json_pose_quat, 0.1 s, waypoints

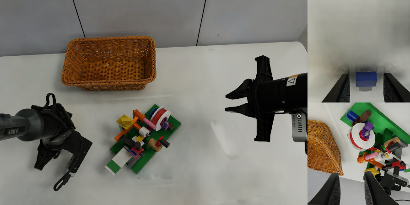R 254 -177 237, 37 49 -79, -93 18 -32, 22. L 281 280 18, 16 37 -92, -92 39 -1, 31. Camera -1 15 684, 52 -4 -85, -9 -100 0
{"right": {"position": [0.254, -0.177, 0.237], "rotation": [0.318, -0.638, 0.699, 0.061], "gripper": 0.022}, "left": {"position": [0.281, 0.280, 0.018], "rotation": [0.172, -0.542, 0.815, 0.110], "gripper": 0.031}}

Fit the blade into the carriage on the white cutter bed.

{"right": {"position": [0.254, -0.178, 0.237], "rotation": [0.319, -0.636, 0.701, 0.060]}, "left": {"position": [0.281, 0.279, 0.019], "rotation": [0.172, -0.545, 0.813, 0.110], "gripper": 0.000}}
